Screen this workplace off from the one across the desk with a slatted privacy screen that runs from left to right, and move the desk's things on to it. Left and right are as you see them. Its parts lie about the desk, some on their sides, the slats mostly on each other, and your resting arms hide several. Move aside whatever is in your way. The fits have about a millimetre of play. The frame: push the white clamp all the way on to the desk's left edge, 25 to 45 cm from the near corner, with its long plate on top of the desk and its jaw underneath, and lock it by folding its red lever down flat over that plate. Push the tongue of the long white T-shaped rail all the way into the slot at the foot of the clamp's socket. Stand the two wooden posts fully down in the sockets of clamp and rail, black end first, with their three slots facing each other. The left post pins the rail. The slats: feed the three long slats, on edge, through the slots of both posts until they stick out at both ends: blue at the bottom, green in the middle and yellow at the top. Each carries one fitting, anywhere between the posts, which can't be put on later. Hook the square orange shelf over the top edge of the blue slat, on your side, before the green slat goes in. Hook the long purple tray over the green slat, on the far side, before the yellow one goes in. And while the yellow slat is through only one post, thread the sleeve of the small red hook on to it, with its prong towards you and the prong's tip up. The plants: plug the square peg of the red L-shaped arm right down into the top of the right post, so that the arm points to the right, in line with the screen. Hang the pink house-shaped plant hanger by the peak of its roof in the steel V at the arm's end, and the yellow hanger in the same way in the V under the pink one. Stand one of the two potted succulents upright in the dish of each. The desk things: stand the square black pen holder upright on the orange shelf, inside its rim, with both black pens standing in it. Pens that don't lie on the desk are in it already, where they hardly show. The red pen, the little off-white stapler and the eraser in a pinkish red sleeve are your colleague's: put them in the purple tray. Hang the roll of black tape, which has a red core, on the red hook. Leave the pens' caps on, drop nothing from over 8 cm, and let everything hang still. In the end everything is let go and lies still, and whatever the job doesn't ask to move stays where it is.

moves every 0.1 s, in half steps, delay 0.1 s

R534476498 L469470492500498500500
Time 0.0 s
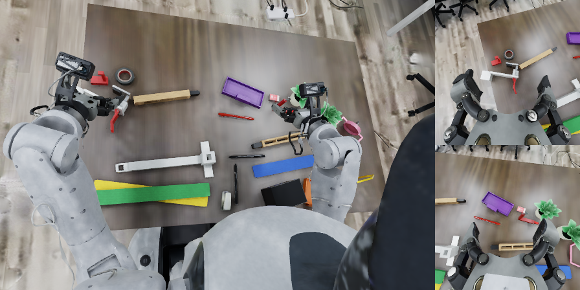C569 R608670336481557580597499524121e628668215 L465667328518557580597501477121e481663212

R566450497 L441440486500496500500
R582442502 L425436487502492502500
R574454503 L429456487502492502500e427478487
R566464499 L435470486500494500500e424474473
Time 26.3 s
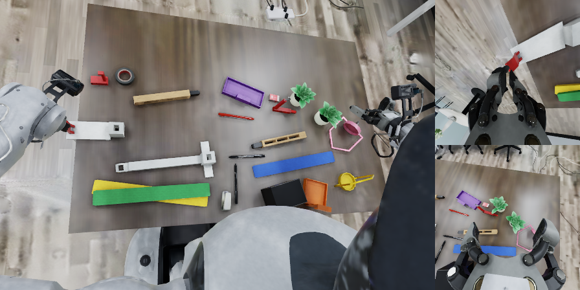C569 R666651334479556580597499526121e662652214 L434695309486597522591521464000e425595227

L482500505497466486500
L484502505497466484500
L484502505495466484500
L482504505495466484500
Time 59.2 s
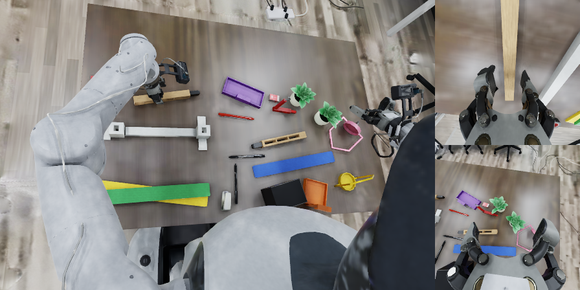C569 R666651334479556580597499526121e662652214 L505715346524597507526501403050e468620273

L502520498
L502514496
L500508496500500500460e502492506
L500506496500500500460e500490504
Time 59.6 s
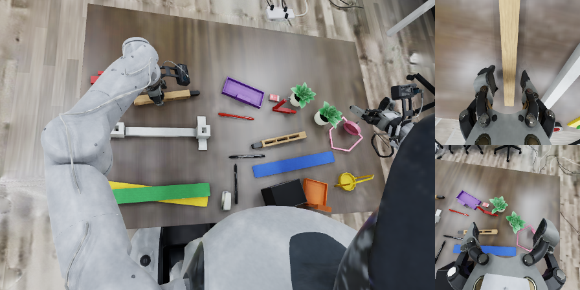C569 R666651334479556580597499526121e662652214 L506717345524597507526500404033e470620273

L494502498500500502462
L494500500500500502475
L496500500498500500475
L496500500498500500475
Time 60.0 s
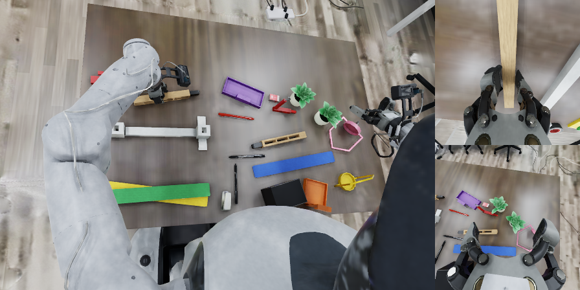C569 R666651334479556580597499526121e662652214 L505717345523597507526500403026e470619274

L498488500
L498474498
L498452502
L496438504
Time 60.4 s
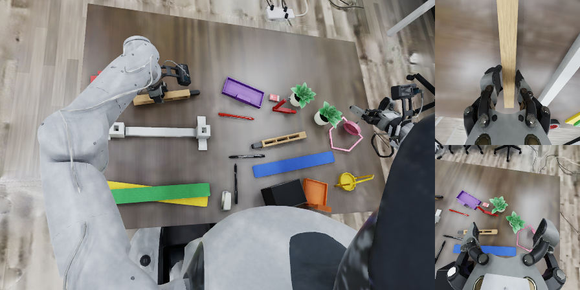C569 R666651334479556580597499526121e662652214 L505712345523597506526500403026e468617274

L498458504
L498484504
hold
hold
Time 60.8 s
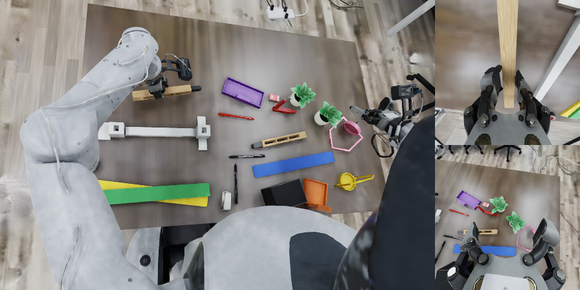C569 R666651334479556580597499526121e662652214 L505707345522597507525502403026e462613272

L489480491509510509490
L479460481515520521490
L478454477518524525490
L481460479518524525490
L478466477518526525490
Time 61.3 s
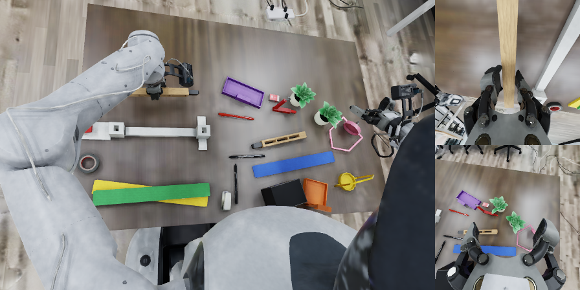C569 R666651334479556580597499526121e662652214 L500699342506598518507517402026e455608269

L478468477518526525490
L478470477518524523490
L480470477518524523490
L478470475518524525490
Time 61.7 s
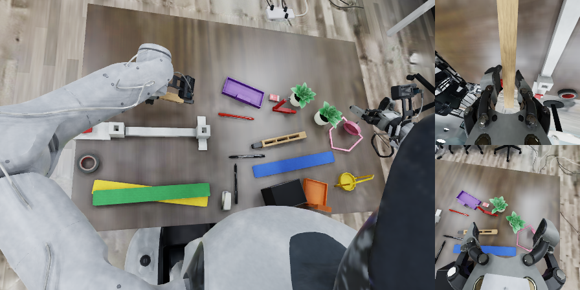C569 R666651334479556580597499526121e662652214 L495692338493595531485529406026e449603265

L478470475518524525490e475472484
L478472477518524525490e477472484
L476472478518524525490
L478474475516524525490
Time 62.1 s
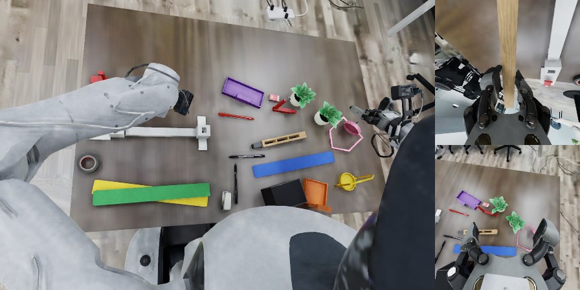C569 R666651334479556580597499526121e662652214 L490686334483588545463537415026e444599262

L478474475516524525490
L480474477518524525490
L478474475518524525490
L478476473516524525490
